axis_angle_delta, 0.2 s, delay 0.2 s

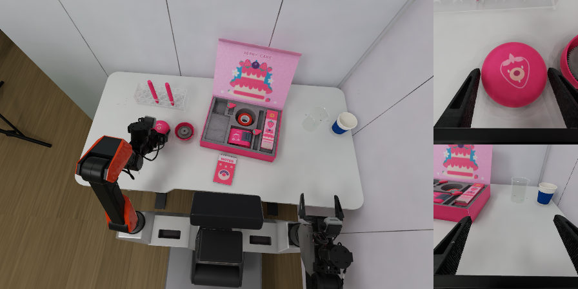R 117 -332 149, 100 0 4, 0 -100 8, 100. L 379 277 28, 83 -12 -54, -14 -99 0, 82. Camera -35 13 907, 39 1 -92, 7 -100 2

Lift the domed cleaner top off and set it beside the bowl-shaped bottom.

left position: -0.2 0.1 -1.4; rotation: 0.00 0.95 0.31 0.5; gripper: 7.1
